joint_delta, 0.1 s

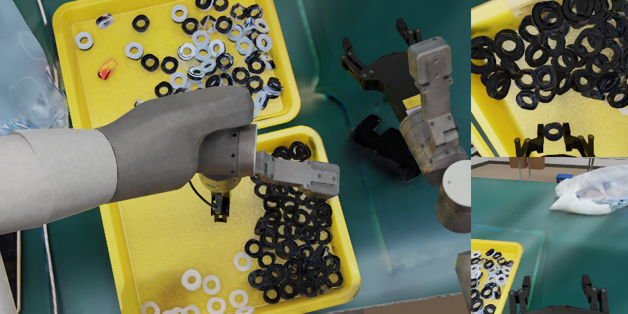R joints -19 11 2 -119 10 25 4, 465 -245 141, 95 11 -28, 12 -99 3, 70. L joints -97 6 127 -92 -60 48 -30, 334 -3 12, 0 0 -100, -96 29 0, 26. Camera 122 27 1098, 23 -5 -97, -22 -97 0

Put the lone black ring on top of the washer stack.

L482507496484494505494492
